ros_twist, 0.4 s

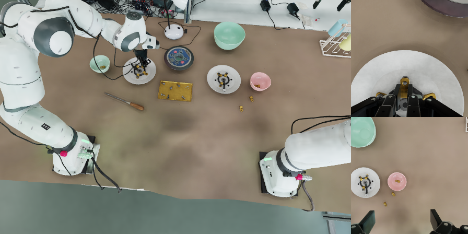R 521 -539 510, -2 0 -100, -3 -100 0, 88. L 524 242 59, 0 1 -100, -65 -76 -1, 15. Camera -230 -12 1044, 40 3 -92, 9 -100 1

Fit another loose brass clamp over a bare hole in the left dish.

right_twist: {linear: {x: 0.000, y: 0.000, z: 0.000}, angular: {x: 0.00, y: 0.00, z: 0.00}}
right_gripper: {position: 0.088}
left_twist: {linear: {x: -0.002, y: 0.001, z: -0.012}, angular: {x: 0.00, y: 0.00, z: 0.00}}
left_gripper: {position: 0.000}
